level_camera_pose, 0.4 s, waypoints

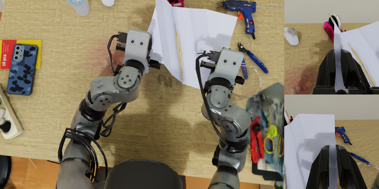R 235 634 215, 31 37 88, 95 -10 -30, 9. L 28 631 252, 30 42 86, 95 -10 -28, 9. Camera 844, 2 99 16, 100 -2 0
R559659304531537588595490470009 L507658313530542586595490472009

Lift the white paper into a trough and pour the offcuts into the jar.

R562652305530533589595491471000 L511651313529538588596490473000
